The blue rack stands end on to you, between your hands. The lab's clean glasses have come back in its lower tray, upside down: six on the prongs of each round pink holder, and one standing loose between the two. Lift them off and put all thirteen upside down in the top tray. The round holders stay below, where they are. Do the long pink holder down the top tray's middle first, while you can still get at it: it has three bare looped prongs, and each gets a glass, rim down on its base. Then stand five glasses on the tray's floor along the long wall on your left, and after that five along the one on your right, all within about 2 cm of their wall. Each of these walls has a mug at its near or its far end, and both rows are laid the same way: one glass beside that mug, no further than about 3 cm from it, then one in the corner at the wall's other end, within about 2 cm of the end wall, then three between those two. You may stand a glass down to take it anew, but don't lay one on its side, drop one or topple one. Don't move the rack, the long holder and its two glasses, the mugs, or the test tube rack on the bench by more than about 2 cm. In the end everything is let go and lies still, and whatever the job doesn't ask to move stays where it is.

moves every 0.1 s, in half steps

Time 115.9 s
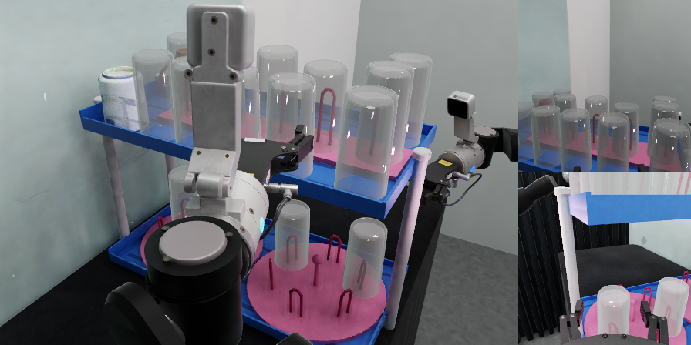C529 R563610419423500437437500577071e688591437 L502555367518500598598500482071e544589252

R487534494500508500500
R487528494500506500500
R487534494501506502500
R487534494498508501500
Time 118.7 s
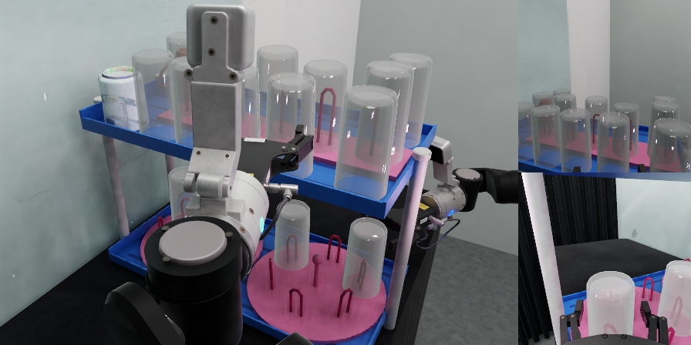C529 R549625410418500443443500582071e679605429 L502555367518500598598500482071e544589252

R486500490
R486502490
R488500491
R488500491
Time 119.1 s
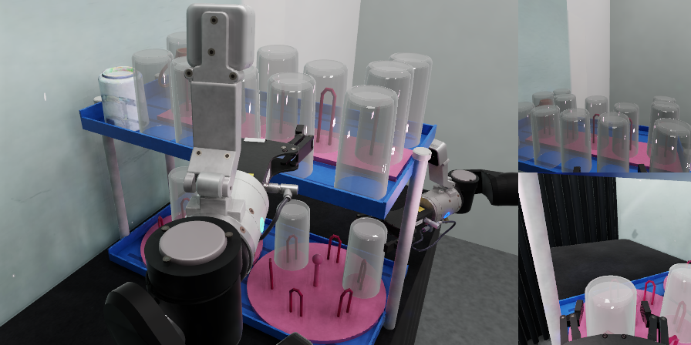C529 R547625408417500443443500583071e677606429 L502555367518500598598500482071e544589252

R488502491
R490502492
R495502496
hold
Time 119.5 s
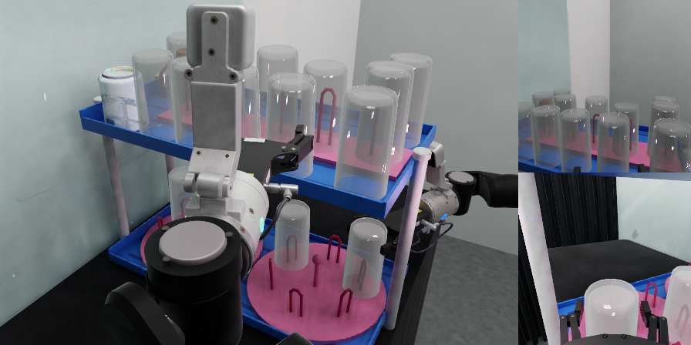C529 R545625407418499443443500582071e676607429 L502555367518500598598500482071e544589252

hold
hold
R500500500502502499472
R500500500502502499472
R502500499500500500481
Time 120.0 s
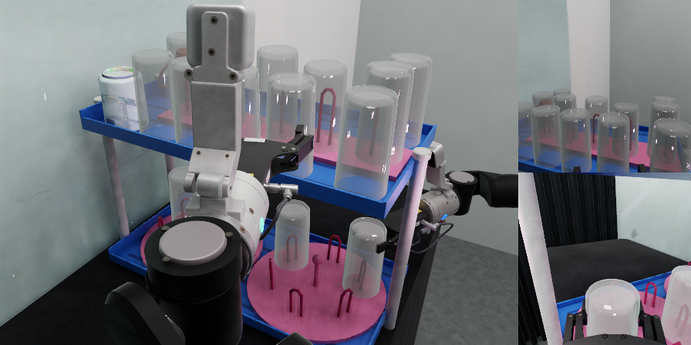C529 R545625406417500444444500583055e676607429 L502555367518500598598500482071e544589252

R501500502500500500489
R501482502500500500488
R501464502498500501488
R501436509495502503490
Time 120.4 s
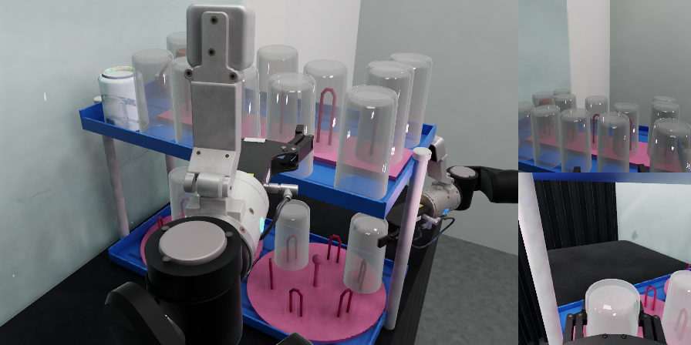C529 R545621407417499444444502583055e677606429 L502555367518500598598500482071e544589252

R502422518494502501490
R502422534495502503490
R502432546
R505448553501502502490
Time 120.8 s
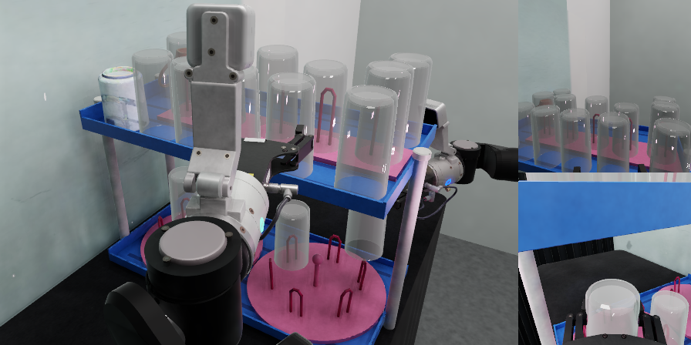C529 R546607415416497446446505584055e679603433 L502555367518500598598500482071e544589252

R503456559
R503462562503502501490
R502466564504504502490
R502468564
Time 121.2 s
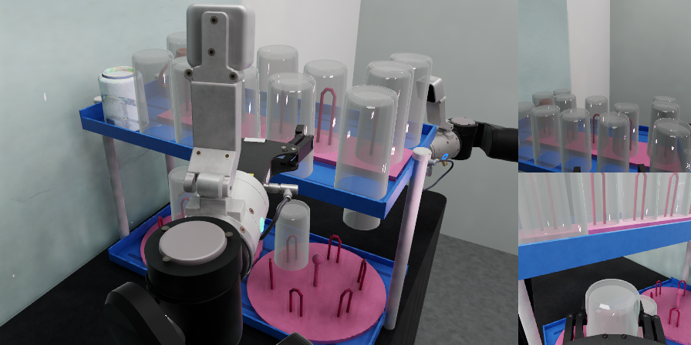C529 R546601428415497447447504585055e679600438 L502555367518500598598500482071e544589252

R500470566503502501490
R499466564504504500490
R498464562506504501490
R495452564
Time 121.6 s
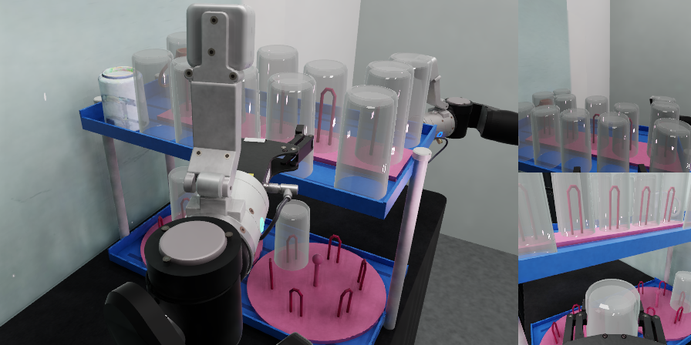C529 R546594441414499449449503586055e676597443 L502555367518500598598500482071e544589252

R490440567506502501490
R479418562506504501490
R473402555
R465392545504504502490
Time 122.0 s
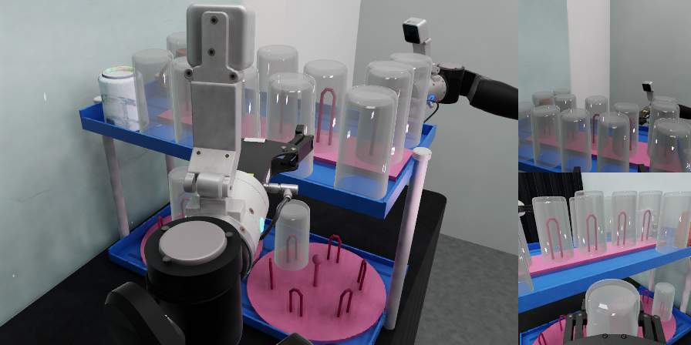C529 R542579453413500451451502587055e670593452 L502555367518500598598500482071e544589252

R460392539504506502490
R453392527504504502490
R448392523
R440398513504504502490
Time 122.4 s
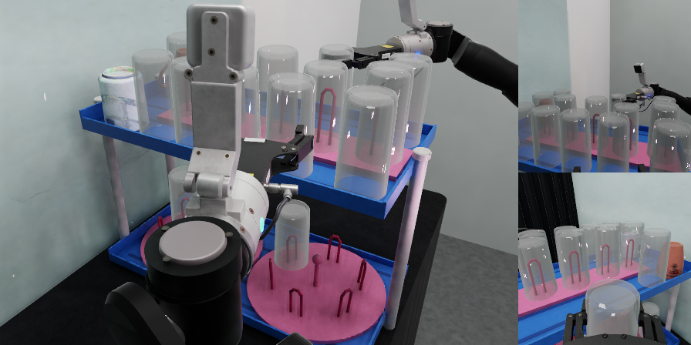C529 R532559459411501454454502589055e659588461 L502555367518500598598500482071e544589252

R434404508504506502490
R435426493
R436444488500502504490
R435466482499504503490
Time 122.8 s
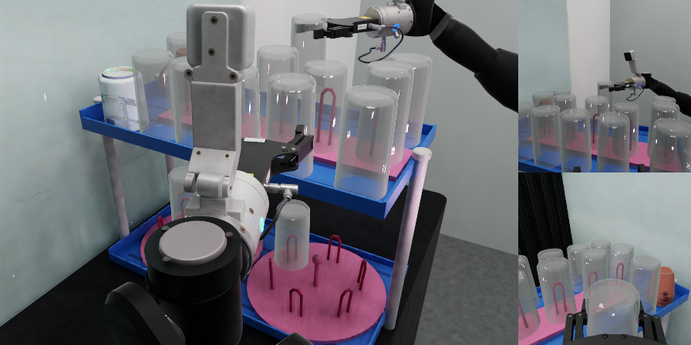C529 R518547458410501456456501590055e644586465 L502555367518500598598500482071e544589252

R436476476
R436484472
R434490473499502503490
R436500476
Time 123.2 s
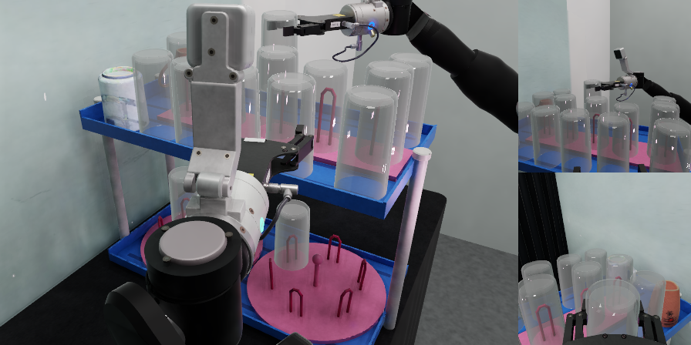C529 R505546453409501458458501591055e632587464 L502555367518500598598500482071e544589252

R444506478501502502490
R463504485
R475508490
R478514495
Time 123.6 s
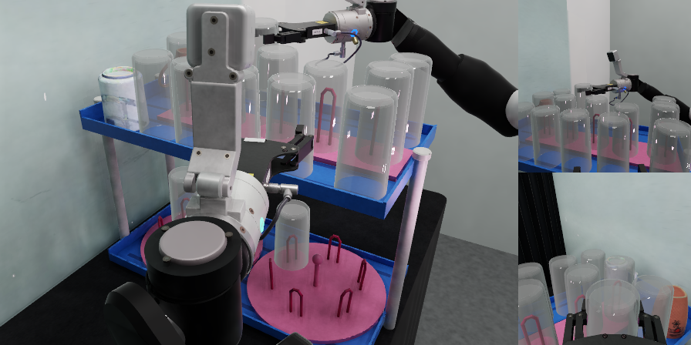C529 R498549451409501458458500591055e626588463 L502555367518500598598500482071e544589252

R482516494
R491514496
R497514499
R497514499
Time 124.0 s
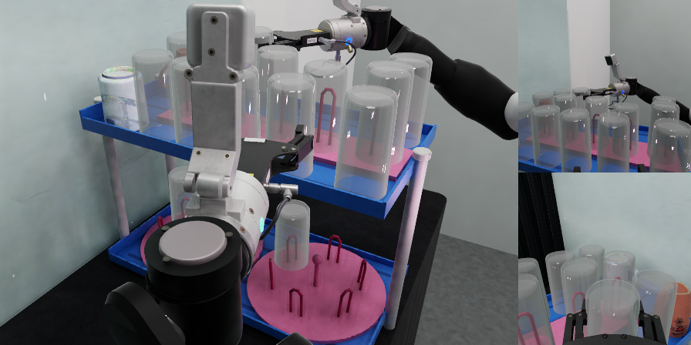C529 R496552450409501458458500591055e625589462 L502555367518500598598500482071e544589252

R499514498
R499514498
R499514498
R501508497
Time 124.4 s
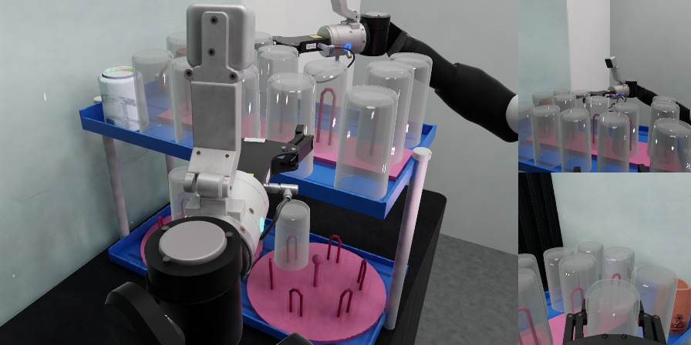C529 R496554450409500459459500591055e626590462 L502555367518500598598500482071e544589252

R501508497
R501508497
R501506497
R501506497
R501508497
R501506497
R499506498
R499506498
R499506498
R499506498499500498517
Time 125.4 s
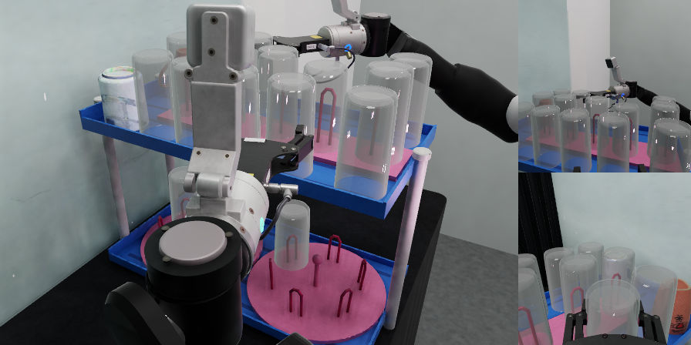C529 R496554450409500459459500591057e626590461 L502555367518500598598500482071e544589252

R499504498499500498517
R499500498500500500513
R500492500
R519492507
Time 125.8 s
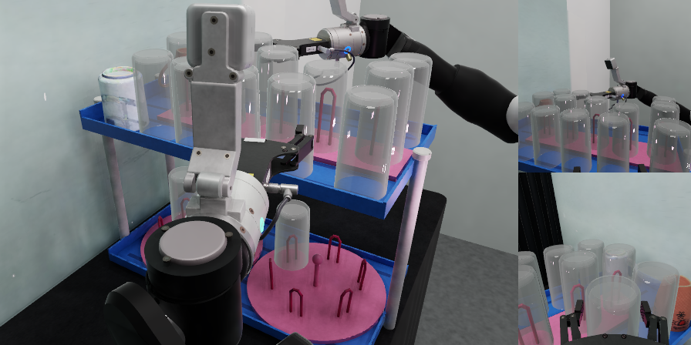C529 R496555450409500459459500591071e627591461 L502555367518500598598500482071e544589252

R536494516
R546510533500502500500
R548522543500504500500
R538538550500506500500
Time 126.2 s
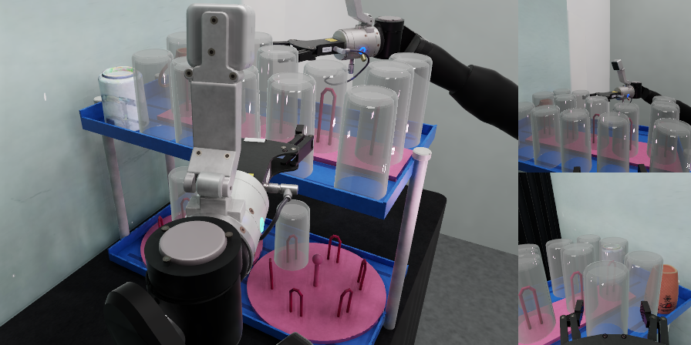C529 R505558457408500460460500592071e635591462 L502555367518500598598500482071e544589252

R526548550500506500500
R515558547499508498500
R509558549500510500500
R503562543500510500500
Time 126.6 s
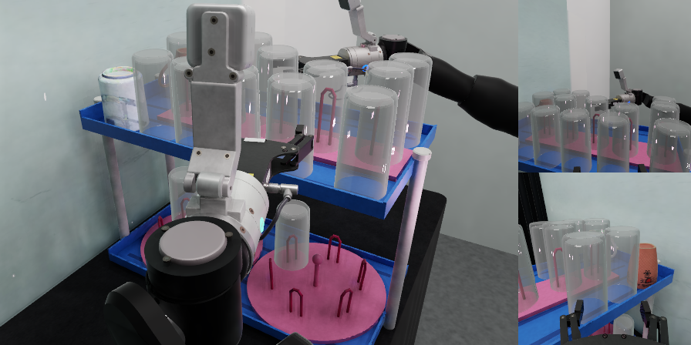C529 R507569466406499466466499594071e640593461 L502555367518500598598500482071e544589252

R498564539499510498500
R488566531499510498500
R482568525500510500500
R477570516500512500500
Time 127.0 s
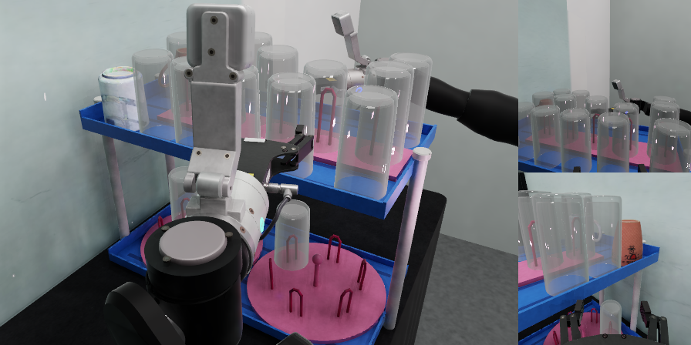C529 R505582472404499472472499596071e640597458 L502555367518500598598500482071e544589252

R473570510497514499500
R467566499497514499500
R464566494497514499500
R462562488498512501500
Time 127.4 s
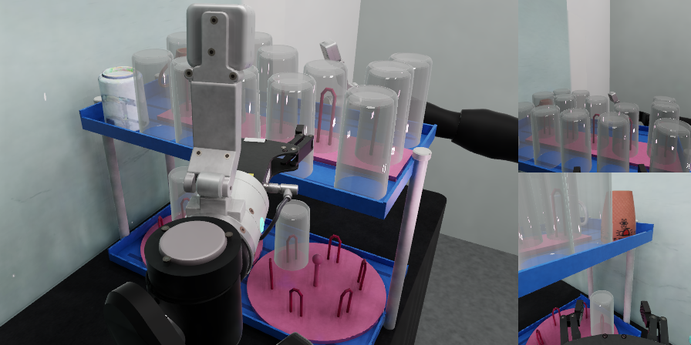C529 R498595472402499482482500598071e637602453 L502555367518500598598500482071e544589252

R462562484500512500500
R461560482499514498500
R460558480497514499500
R459556479498512501500
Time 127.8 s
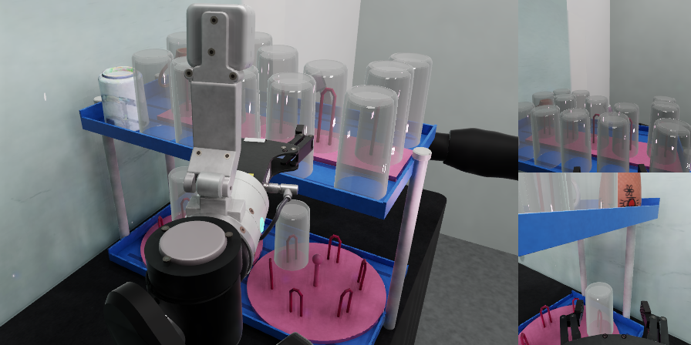C529 R490607468400499491491500600071e631607447 L502555367518500598598500482071e544589252

R459556479498512501500
R459554479497514499500
R459550479499514498500
R474528485500508500500
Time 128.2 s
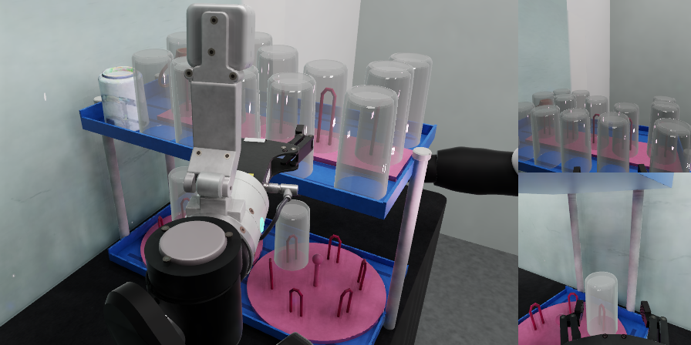C529 R482618463400500499499500600071e624611440 L502555367518500598598500482071e544589252

R477522489498508501500
R474526492500510500500
R473528484500508500500
R482516494500506500500
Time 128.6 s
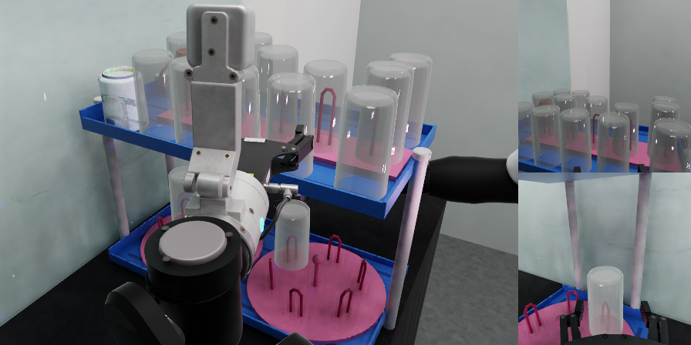C529 R477623461400500504504500600071e620612437 L502555367518500598598500482071e544589252

R485512495500506500500
R487510498500506500500
R487510494500504500500
R490508499500506500500
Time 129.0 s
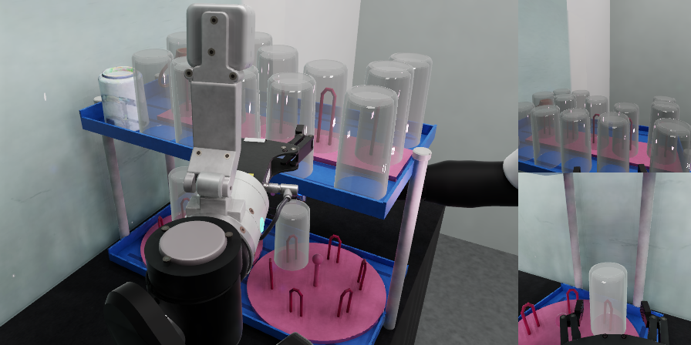C529 R475626459400500507507500600071e617612435 L502555367518500598598500482071e544589252

R489508497
R489508497
R490506499500504500500
R493502500
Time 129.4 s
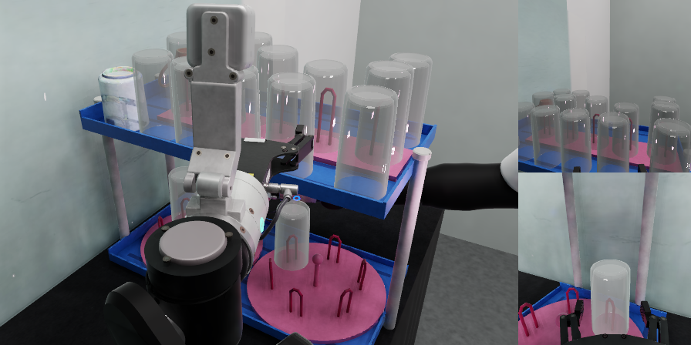C529 R473628458400500509509500600071e615612433 L502555367518500598598500482071e544589252

hold
R499498506
R499498506
R500496504
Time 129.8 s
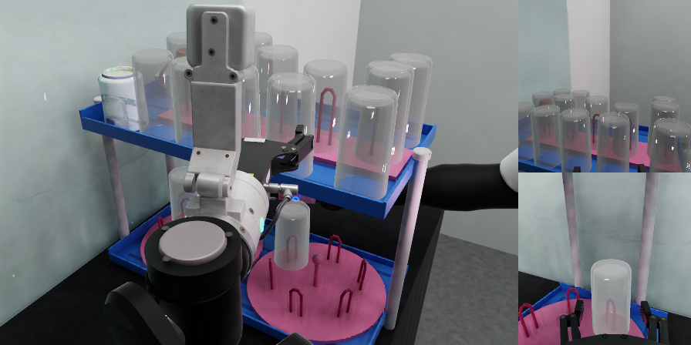C529 R473628458400500509509500600071e615612433 L502555367518500598598500482071e544589252

R499498503
hold
hold
hold
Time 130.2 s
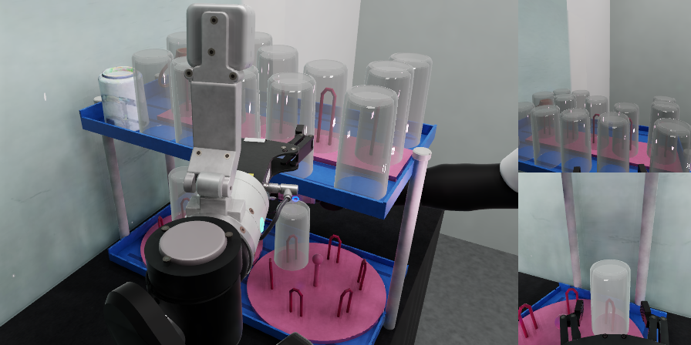C529 R473628459400500510510500600071e614612433 L502555367518500598598500482071e544589252

hold
R485498502
R469498503
R459498502
R460500499
